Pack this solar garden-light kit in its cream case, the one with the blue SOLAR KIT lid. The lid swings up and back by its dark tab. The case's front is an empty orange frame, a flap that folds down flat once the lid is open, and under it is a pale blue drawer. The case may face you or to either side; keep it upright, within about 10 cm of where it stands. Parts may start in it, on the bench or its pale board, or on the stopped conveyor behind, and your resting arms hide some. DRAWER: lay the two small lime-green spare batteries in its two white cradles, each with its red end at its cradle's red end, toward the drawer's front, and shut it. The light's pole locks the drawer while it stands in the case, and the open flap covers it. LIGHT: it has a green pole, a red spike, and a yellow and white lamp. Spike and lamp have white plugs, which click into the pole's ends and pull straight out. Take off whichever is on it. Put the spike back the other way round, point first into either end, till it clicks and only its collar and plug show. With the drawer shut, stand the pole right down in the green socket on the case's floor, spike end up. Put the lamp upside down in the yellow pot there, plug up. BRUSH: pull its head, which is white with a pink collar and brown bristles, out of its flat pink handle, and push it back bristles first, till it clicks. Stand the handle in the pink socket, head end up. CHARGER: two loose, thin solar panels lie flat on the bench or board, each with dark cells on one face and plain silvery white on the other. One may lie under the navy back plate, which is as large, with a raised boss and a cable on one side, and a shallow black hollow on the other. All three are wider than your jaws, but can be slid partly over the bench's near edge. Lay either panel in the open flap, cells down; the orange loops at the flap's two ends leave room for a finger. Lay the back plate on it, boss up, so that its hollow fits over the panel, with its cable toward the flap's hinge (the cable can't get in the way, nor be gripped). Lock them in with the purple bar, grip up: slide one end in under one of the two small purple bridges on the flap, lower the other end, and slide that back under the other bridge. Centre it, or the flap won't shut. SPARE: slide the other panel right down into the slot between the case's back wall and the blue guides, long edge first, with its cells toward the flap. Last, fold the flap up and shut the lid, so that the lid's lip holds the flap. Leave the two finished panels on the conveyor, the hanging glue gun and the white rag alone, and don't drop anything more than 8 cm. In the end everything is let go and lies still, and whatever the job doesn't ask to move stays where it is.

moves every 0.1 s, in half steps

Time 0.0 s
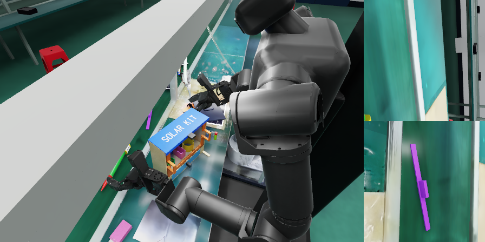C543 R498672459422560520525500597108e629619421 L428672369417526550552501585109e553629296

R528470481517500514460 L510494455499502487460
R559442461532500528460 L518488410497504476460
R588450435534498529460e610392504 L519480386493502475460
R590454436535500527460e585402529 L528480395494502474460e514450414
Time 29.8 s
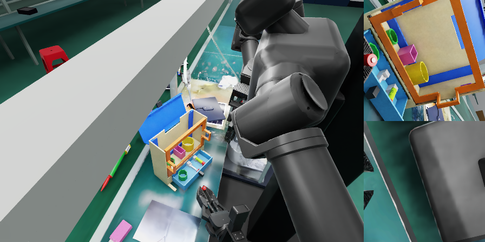C543 R551682412491599490437487424023e576584494 L515673346469515594591532525014e551597257

R458510546521516488500e468514490 L495488511494544533490
R431514535516510502500e466518488 L494488513491544533490
R414520525512504511500 L494488513488542534490
R396522519510498517500 L494486515487542535490
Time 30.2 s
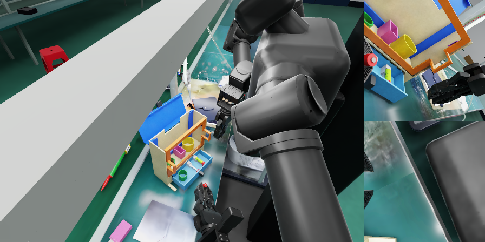C543 R538686419490599502432494427023e569586492 L516672349497518598584553493014e541597256

R431512510506498512500 L497488518483542537490
R474502501 L497488518483540537490
L499490519483540537490e470478491
L501494520483540537490e470480494
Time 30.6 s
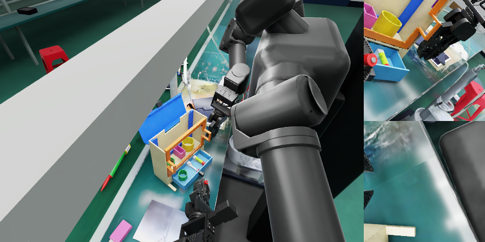C543 R531687420486599503433493426023e566587491 L517672351518532593564568465014e534592254

L495492524483538537490
L497492525482538536490
L498494528481538538490
L498496528481538538490
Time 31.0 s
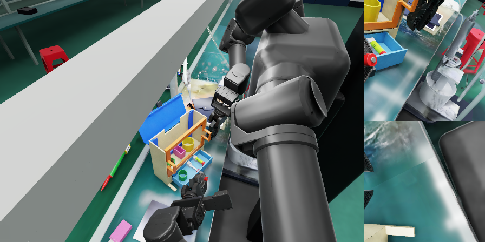C543 R531687420486599503433493426023e566587491 L517672356532554577527573437014e526589253

L495498531481536538490
L496500534481536538490
L495500538481532541490
L490502542480530542490
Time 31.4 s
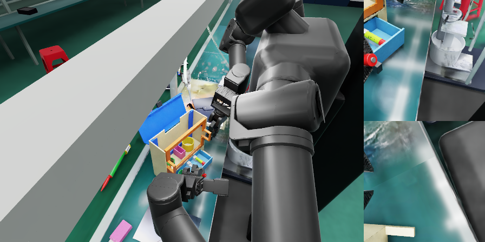C543 R531687420486599503433493426023e566587491 L516674361531576557489563423014e521593257

L493502544480528542490
L490504549479526544490
L491506550479524544490
L492506553482524543490
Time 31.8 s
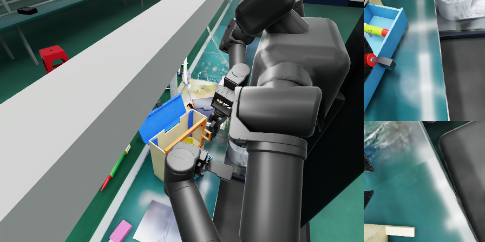C543 R531687420486599503433493426023e566587491 L513677369512592537458538418014e520607267

L493508551480524545490
L493508551479524544490
L497512549479524539490
L495518545481522538490
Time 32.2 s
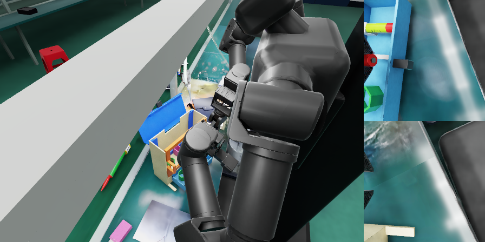C543 R531687420486599503433493426023e566587491 L510680377485597521437507423014e520621283

L501538530489514522490
L506556516497506508490
L501540498
L507512497
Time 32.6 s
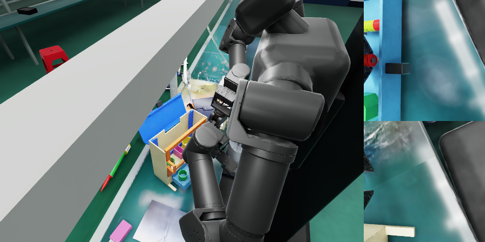C543 R531687420486599503433493426023e566587491 L510688380479596518434500425014e522624289

hold
hold
L503506500502502501490
L503512500504502505490
L505514496
